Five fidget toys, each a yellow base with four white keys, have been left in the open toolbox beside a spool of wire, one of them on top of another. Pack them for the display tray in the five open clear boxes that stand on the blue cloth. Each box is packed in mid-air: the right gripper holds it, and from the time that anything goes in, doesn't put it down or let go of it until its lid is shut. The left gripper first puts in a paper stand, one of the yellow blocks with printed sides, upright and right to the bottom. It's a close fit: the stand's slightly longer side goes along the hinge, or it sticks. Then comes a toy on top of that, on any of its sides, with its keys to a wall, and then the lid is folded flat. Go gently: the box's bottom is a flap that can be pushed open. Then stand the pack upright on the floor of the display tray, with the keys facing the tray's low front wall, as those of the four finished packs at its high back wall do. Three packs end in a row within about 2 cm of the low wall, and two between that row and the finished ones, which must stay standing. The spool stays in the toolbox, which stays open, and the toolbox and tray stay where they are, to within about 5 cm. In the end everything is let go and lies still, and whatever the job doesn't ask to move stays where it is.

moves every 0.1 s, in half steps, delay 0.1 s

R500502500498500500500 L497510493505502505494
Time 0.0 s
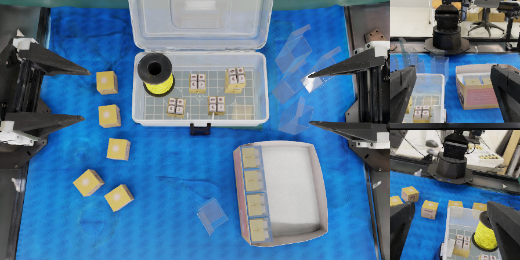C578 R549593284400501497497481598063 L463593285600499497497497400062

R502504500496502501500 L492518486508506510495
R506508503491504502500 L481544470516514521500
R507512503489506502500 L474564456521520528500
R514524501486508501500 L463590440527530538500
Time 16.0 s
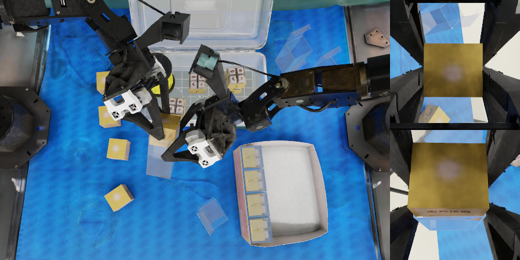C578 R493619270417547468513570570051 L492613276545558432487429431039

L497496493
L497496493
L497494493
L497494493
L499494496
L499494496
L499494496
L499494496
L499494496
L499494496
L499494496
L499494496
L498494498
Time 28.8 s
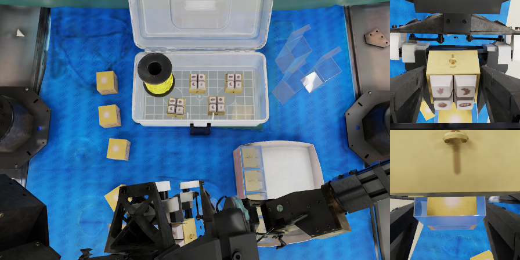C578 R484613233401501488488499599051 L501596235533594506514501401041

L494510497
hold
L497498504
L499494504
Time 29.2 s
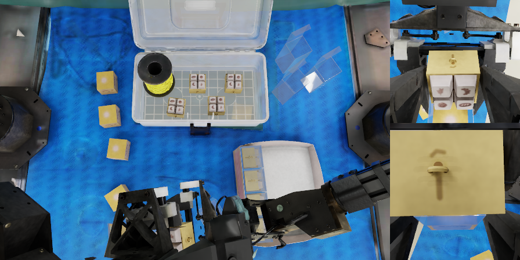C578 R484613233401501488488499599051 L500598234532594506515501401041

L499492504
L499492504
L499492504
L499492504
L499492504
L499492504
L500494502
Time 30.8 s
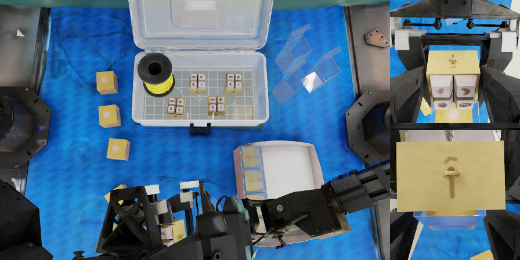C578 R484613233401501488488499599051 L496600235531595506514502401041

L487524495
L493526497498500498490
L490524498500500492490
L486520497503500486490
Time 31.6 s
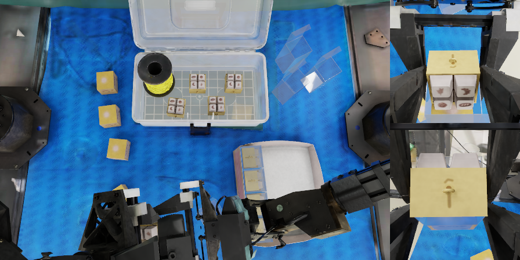C578 R484613233401501488488499599051 L491605233540592506514500401041

hold
hold
hold
L502504500
L502502498
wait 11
L502502500500500500516
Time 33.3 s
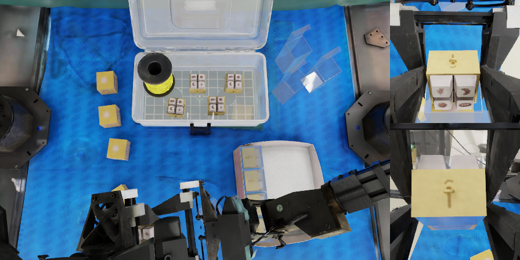C578 R484613233401501488488499599051 L491606233540591507514501401041

L502502500500500500516
L502502500500500500512
hold
hold
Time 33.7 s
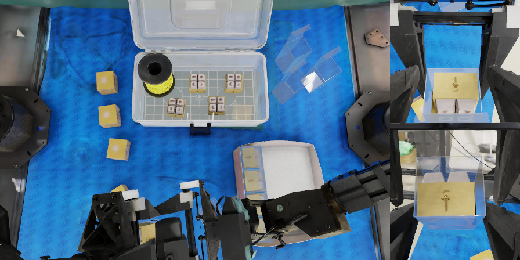C578 R484613233401501488488499599051 L491606233540592507514501401056

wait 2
L498496502501500496500
L496494501501500494500
L478480498501500482500
L460464495502498470500
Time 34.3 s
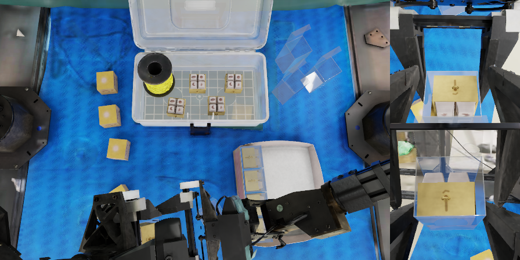C578 R484613233401501488488499599051 L491606233543590508515502401056

L441448491501500476500
L430446491503502486500
L431454497503502494492
L435462498502502498492
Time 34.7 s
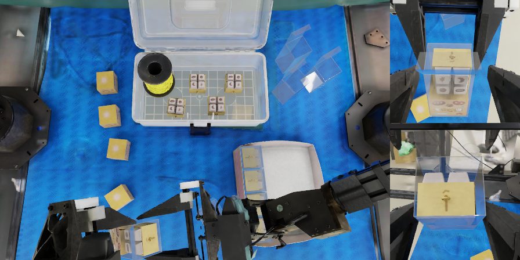C578 R484613233401501488488499599051 L481597231553584508515500401054

L459482500502500502484
L479496504502500502484
L515510509500498508484
L536518513497500514490
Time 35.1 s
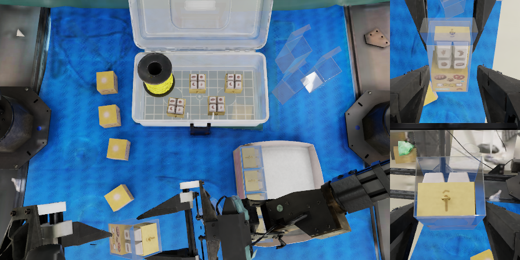C578 R484613233401501488488499599051 L476595230552585507514500401032

L558522517497498526495
L566518517495498536500
L556522515495498550500
L545524511491498557500
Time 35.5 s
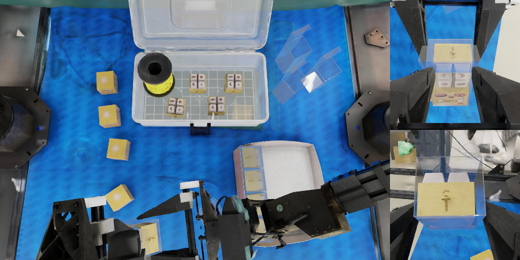C578 R484613233401501488488499599051 L485598232538592506514501401028

L529534510490498563500
L515536509489500567500
L499534504492500555500
L491532502494500544500
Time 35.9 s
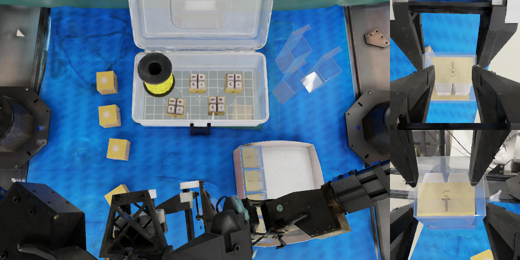C578 R484613233401501488488499599051 L490605233497600501515502401028

L486524499496502524500
L482518499496502511500
L484512499497502506500
L486504499
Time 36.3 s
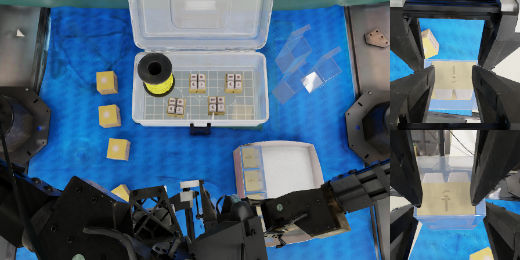C578 R484614233401502488488499599051 L490608233489599499516501401028

R501494496 L486488497499504506529
R500494498 L488474498499504506529
R501496492 L486472497501502506518
R502500488 L490476498
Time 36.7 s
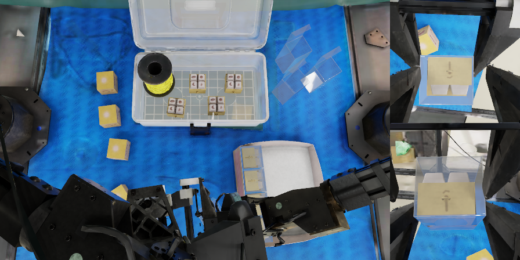C578 R483613234401501489489498599051 L489605233487599500515502401056

R501500492 L491484496
R501502492 L493490497
R501500492 L494494497
R501500492 L494494497
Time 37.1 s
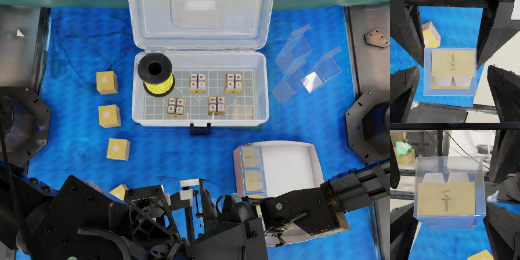C578 R483613234401501488488498599051 L489604233487599500515502401056

R501500494 L493496497
R501500494 L494494497
R501504496 L493494497
R501502496 L494494497
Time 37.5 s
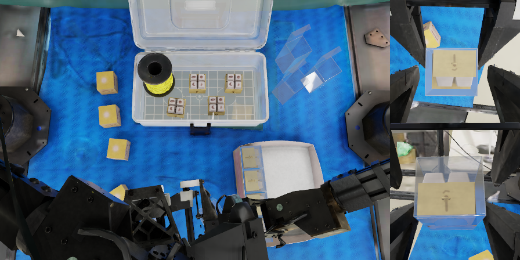C578 R484613233401501488488499599051 L489604233487599500515502401056

L493496497
L493496497
L493496497
L493496497
L493496497
L494496499
L494496499
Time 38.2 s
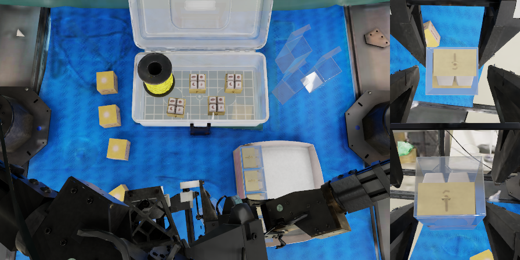C578 R484613233401501488488499599051 L488604233486599500515502401056

L494496499
L494496499
L494496499
L494496499
L496496499
L496496501
L496498499
L498496502
L498496502
L498496502
R504500501 L487488502
R508500501 L477480504
R530500502 L453468511
R554502504 L433462520
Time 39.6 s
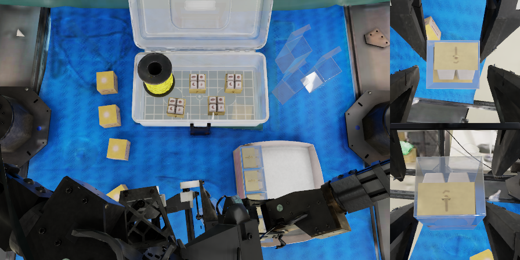C578 R485614233401502488488498599051 L485602233485599500515502401056

R574492506509496498490 L428468527491508492500
R582490505517490495490 L431482530486516489500
R576492506535482486490 L450510525475534481500
R566498508551474479490 L468532518468546476500
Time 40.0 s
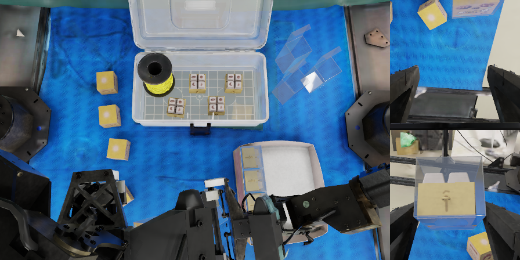C578 R497613234402507483483489598051 L473599237490599494503494400056

R565500510562468475490 L478564520464552473500
R564504518568464476490 L478588520465554471500
R569506525567462478490 L474614521469552470500
R572508528567458480490 L472628521472550466500
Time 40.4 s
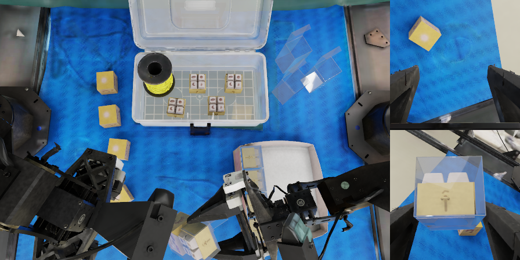C578 R509612234410530469458455579051 L468613240501597474465476410056

R578508529564454484490 L470636521480546464500
R582510530562452485490 L470640521485542462500
R585514532562448485490 L474628518494542458500
R588518529556446484490 L480616519501540453500
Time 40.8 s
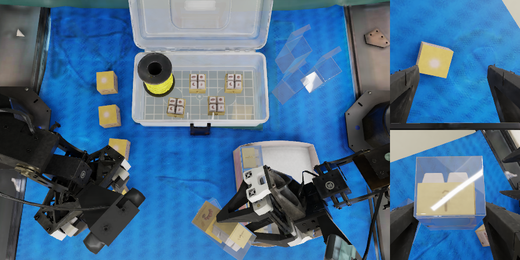C578 R523612238424551461436432537051 L462636243514592462432481429056

R588520529548446483490 L487596514504530458500
R588522529548442483490 L492580509504524466500
R586524531548440483490 L495560505503512482500
R582526530546440480490 L495550503503504494500
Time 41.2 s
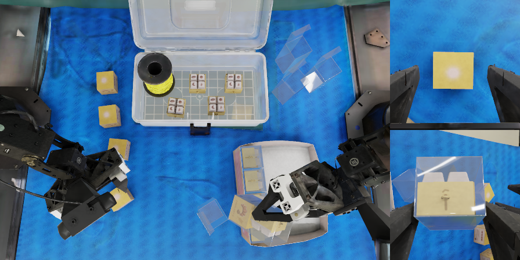C578 R536614242441568456427432494051 L461647245527587460419499442056

R575522524545436480490 L496536501
R571522524541434477490 L496526501
R565524522538436473490 L496520501
R561530522535436468490 L496516501
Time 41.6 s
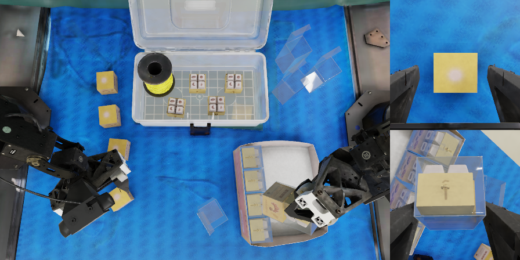C578 R551617246470586460435451442051 L461651245530587460418501442056

R554536518532434461490 L496516501
R550536518530434459490 L494516501
R544538516525436452490 L494516501
R538540513524436450490 L496516501
